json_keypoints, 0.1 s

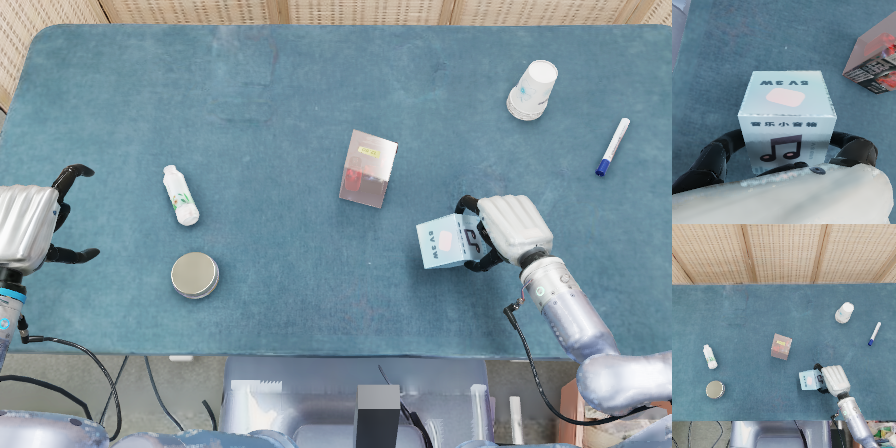R 344 -157 105, 8 47 -88, 96 19 19, 68, tips -1 86 129, -10 143 143, -21 78 98, -34 85 78, -49 82 68. L 317 379 221, 49 -35 -80, 85 1 52, 96, tips -11 70 140, -2 154 141, 12 81 93, 28 85 80, 45 83 71. Camera 24 35 876, 40 1 -91, 3 -100 0
{"right": {"points": [334.4, -214.3, 210.6, 301.1, -166.1, 96.9, 386.2, -148.9, 113.7], "thumb": [-0.9, 86.4, 129.4], "index": [-10.1, 143.0, 142.9], "middle": [-20.9, 77.6, 98.4], "ring": [-33.8, 84.8, 78.0], "little": [-49.5, 81.9, 68.5]}, "left": {"points": [257.6, 420.9, 316.5, 366.0, 379.2, 251.0, 267.1, 378.3, 190.5], "thumb": [-11.0, 70.1, 140.2], "index": [-1.5, 153.6, 140.7], "middle": [12.2, 80.6, 93.1], "ring": [27.9, 85.4, 79.9], "little": [44.6, 83.0, 71.5]}}

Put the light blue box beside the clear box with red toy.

{"right": {"points": [332.7, -211.1, 198.2, 310.7, -143.3, 96.3, 374.5, -136.8, 107.7], "thumb": [-0.9, 86.0, 129.8], "index": [-10.1, 143.1, 142.9]}}
